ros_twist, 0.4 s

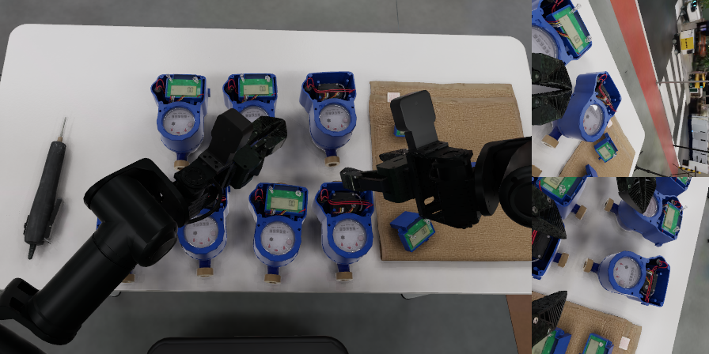R 443 -200 150, 44 26 -86, 39 -92 -8, 67. L 523 -50 139, 68 -58 -45, -65 -76 0, 0. Camera 152 0 943, 32 -3 -95, 1 -100 3

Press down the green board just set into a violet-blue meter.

right_twist: {linear: {x: -0.158, y: -0.198, z: -0.038}, angular: {x: 0.08, y: -0.05, z: 0.33}}
right_gripper: {position: 0.079}
left_twist: {linear: {x: -0.015, y: -0.146, z: 0.026}, angular: {x: 0.08, y: 0.07, z: -0.25}}
left_gripper: {position: 0.000}
